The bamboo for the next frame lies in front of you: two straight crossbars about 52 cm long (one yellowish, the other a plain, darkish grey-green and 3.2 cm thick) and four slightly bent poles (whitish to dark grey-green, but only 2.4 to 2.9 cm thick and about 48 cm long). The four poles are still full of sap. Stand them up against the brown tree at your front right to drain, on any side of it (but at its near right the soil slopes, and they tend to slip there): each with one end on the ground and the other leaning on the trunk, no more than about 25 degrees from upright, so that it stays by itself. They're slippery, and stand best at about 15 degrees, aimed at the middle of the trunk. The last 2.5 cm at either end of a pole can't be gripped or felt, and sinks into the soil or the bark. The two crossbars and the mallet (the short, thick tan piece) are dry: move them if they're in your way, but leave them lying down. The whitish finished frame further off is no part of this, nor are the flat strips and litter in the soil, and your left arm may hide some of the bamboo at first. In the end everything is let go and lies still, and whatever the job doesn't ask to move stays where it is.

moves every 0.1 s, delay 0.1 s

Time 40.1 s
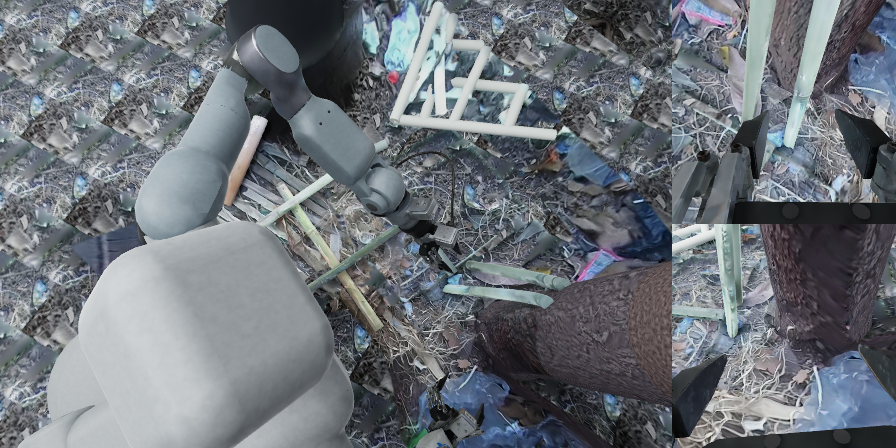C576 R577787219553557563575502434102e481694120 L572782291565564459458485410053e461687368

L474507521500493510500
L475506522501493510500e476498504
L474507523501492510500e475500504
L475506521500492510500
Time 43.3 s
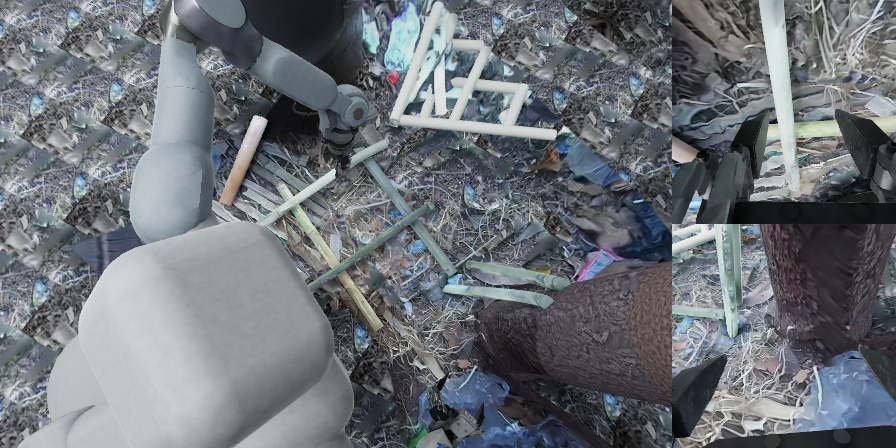C576 R577787219553557563575502434102e481694120 L495804359487598488554497416053e441666375

L494503506500498502500e513491500
L494502507501499502500
L493502507501499503500
L495502505
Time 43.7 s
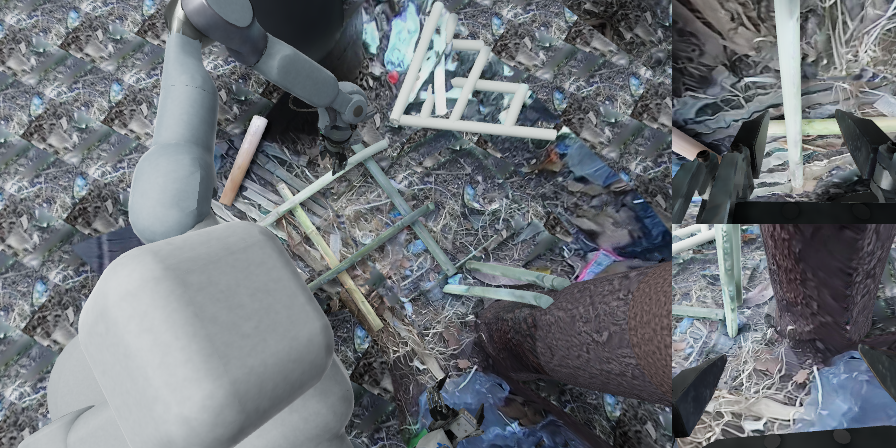C576 R577787219553557563575502434102e481694120 L493805361484598488556499417053e444664375

L497502504e510493500
L497501502e509493500
L499500503
hold
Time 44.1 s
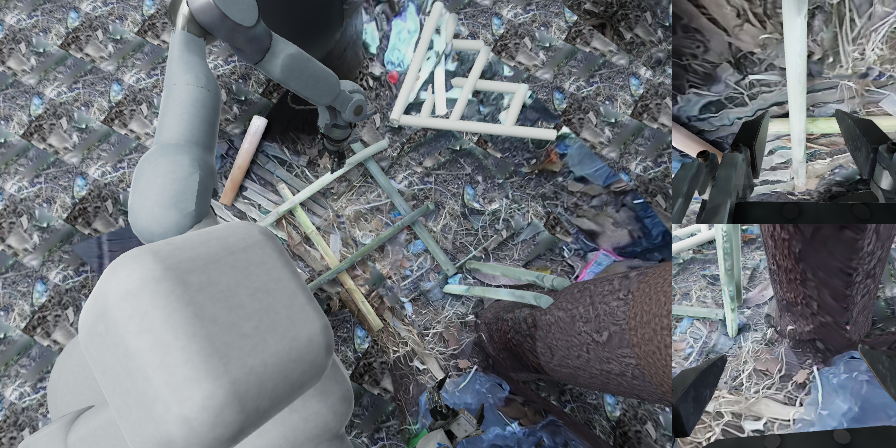C576 R577787219553557563575502434102e481694120 L492805362483598488556500417053e446662375

hold
hold
L500516498501499500500
L501531497
L498537495501500500500
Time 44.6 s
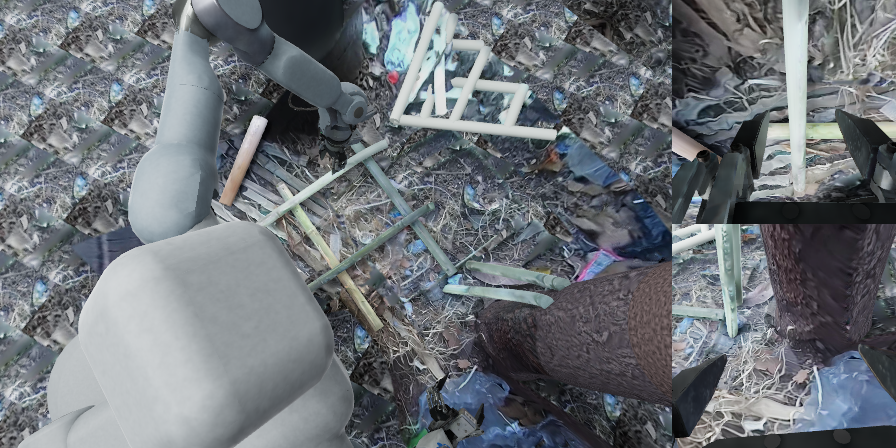C576 R577787219553557563575502434102e481694120 L492809362484598489557500418053e448664374

L498534499501500499500
L498529499e520512496
L498524500501499499500e521508496
L498514502
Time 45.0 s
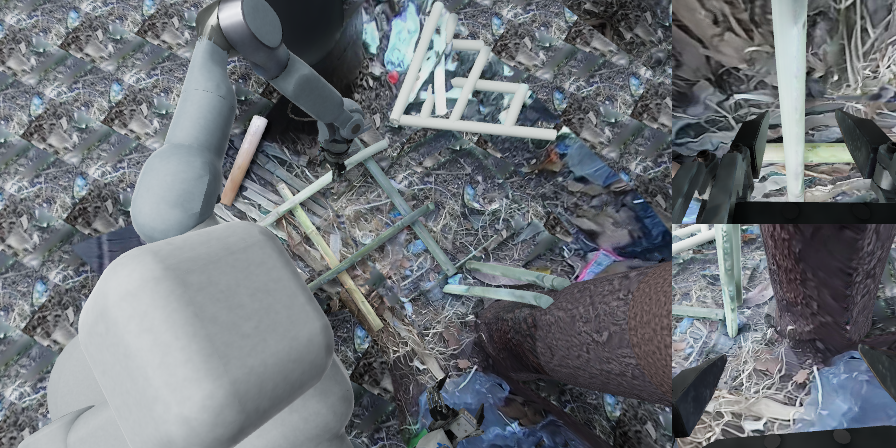C576 R577787219553557563575502434102e481694120 L493822360486598489557499418053e455670373

L495512501
L499512500
L499512500
L500510501e514503496
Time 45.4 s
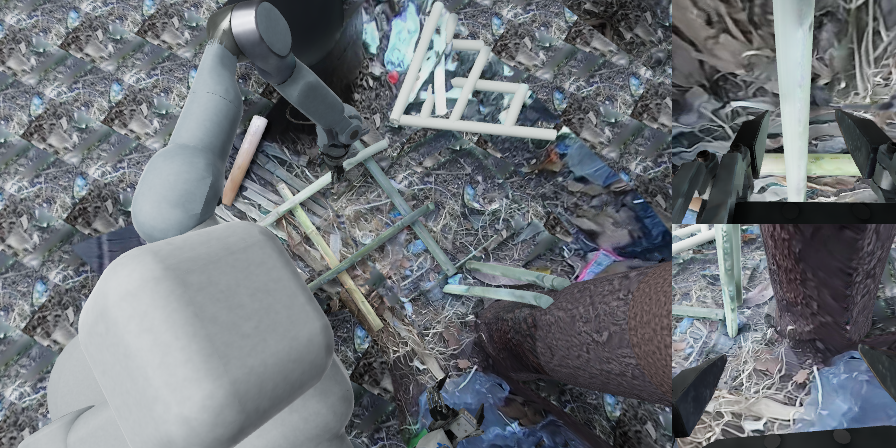C576 R577787219553557563575502434102e481694120 L492827360486598490558500418053e460673372

L500508501e515500496
L498507502
L498507502
L499508500
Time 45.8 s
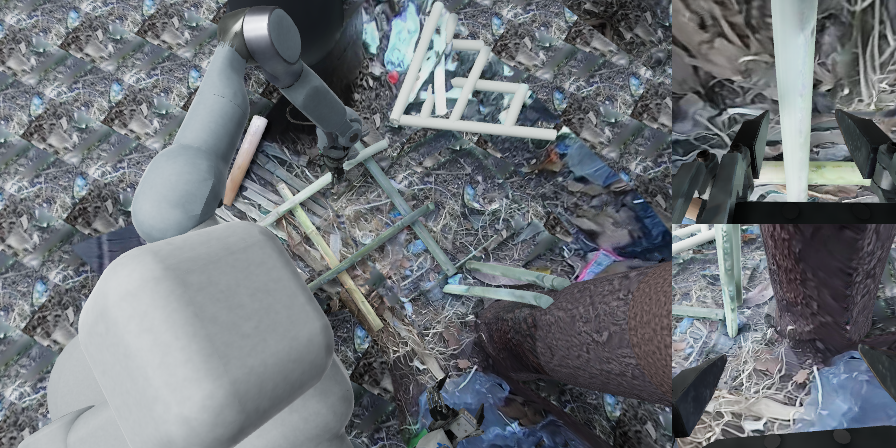C576 R577787219553557563575502434102e481694120 L492830361486598490558500418053e464674371

L499506500
L500503500500500500460e508499498
L501501500500500500460e508498498
L500500501500501500460
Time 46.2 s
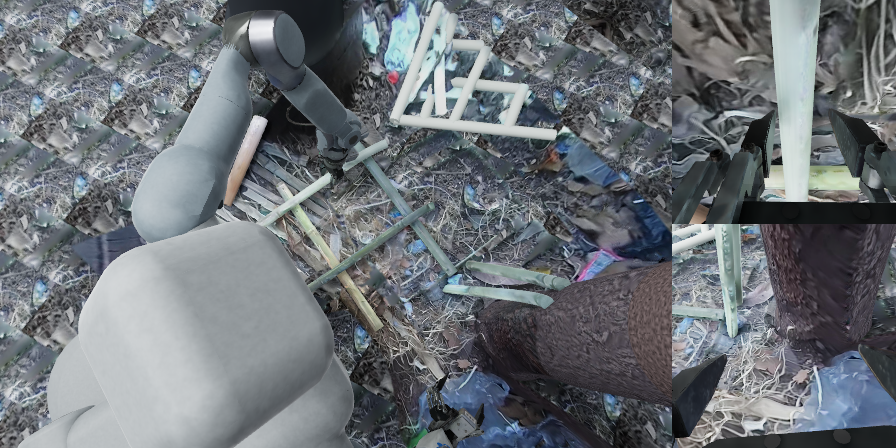C576 R577787219553557563575502434102e481694120 L492832360486598489558500418036e465675370

L499500502500500500472
L500500502501500500472
L500500502501500500472
hold
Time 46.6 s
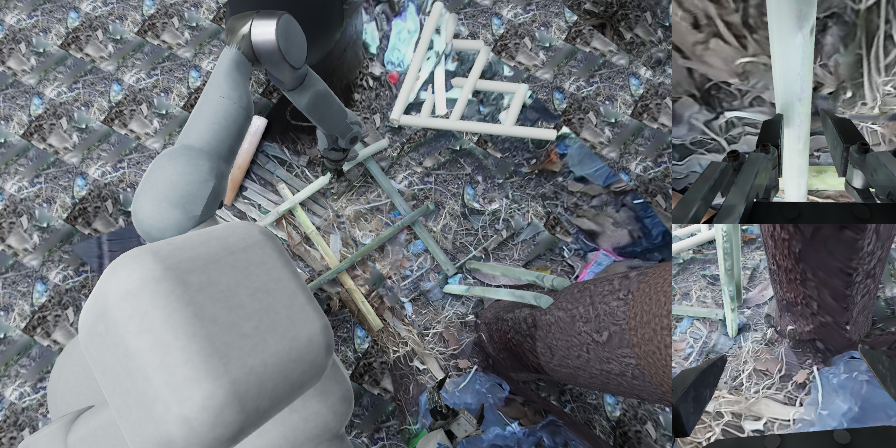C576 R577787219553557563575502434102e481694120 L492832360486598490558500418029e466674370

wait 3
L501488499
L501477498
L509462489500502495490
L514453479500505491490
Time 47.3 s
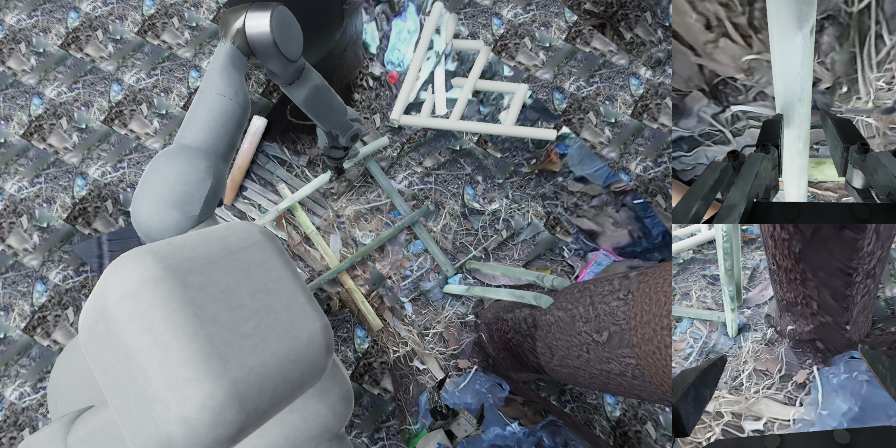C576 R577787219553557563575502434102e481694120 L493826360487599492557501418029e463669372

L520452468500506488490
L523456462500507487490
L524461458500507487490
L526463457501507488490
